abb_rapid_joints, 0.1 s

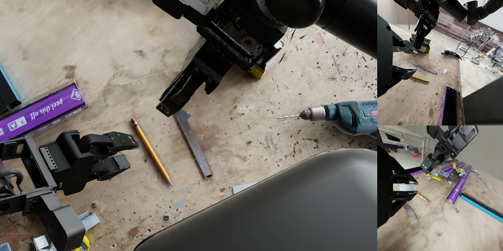R joints -26 -32 40 -96 -63 75 24, 343 -25 133, -18 75 -64, 56 -45 -69, 18. L joints -23 53 -57 -95 -28 -46 -32, 295 72 144, -9 -81 -59, -38 57 -73, 41. Camera 162 20 898, 17 -8 -98, -41 -91 0
T_ROB_R: MoveAbsJ [-26.0,-31.8,39.8,-96.0,-63.3,74.7,23.7], vmax, fine, tool0;
T_ROB_R: g_MoveTo 17.7;
T_ROB_L: MoveAbsJ [-23.4,53.3,-56.6,-94.6,-28.0,-45.8,-31.7], vmax, fine, tool0;
T_ROB_L: g_MoveTo 40.6;

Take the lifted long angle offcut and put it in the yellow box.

T_ROB_R: MoveAbsJ [-38.5,-34.9,54.9,-98.4,-50.6,73.1,35.8], vmax, fine, tool0;
T_ROB_R: g_MoveTo 0.0;
T_ROB_L: MoveAbsJ [-17.1,59.2,-56.1,-106.7,-17.8,-25.8,-38.9], vmax, fine, tool0;
T_ROB_L: g_MoveTo 41.5;
